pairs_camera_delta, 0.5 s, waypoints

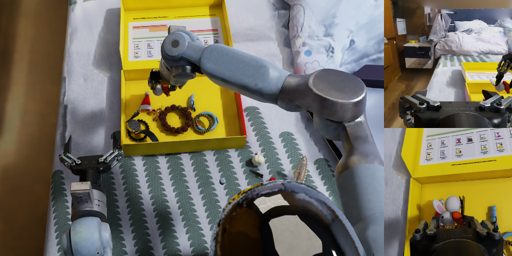R -85 -109 1337, -22 21 95, 98 4 22, 44. L -245 14 1176, -10 -74 66, 99 -8 6, 103. Camera 1223, 0 -47 -88

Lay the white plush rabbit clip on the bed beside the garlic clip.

R: position x=+42 y=+39 z=-56 rotation rx=+0.1 ry=-0.6 rz=-0.3 grip=-7
